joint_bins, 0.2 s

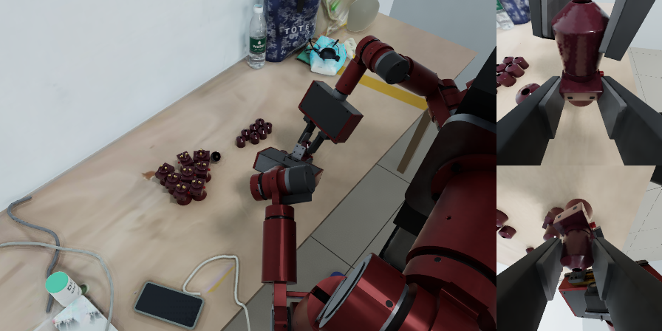R joints 129 -112 47 83 22 -96 -13, 367 -50 143, 17 46 -87, -94 35 0, 28. L joints -98 -98 144 -93 -31 55 34, 366 -22 102, 10 -83 -55, -99 -12 0, 33. Camera 77 584 895, 38 -50 -78, -79 -61 0

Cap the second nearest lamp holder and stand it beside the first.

128 129 128 128 128 128 127 52 128 128 128 128 128 128 128 65
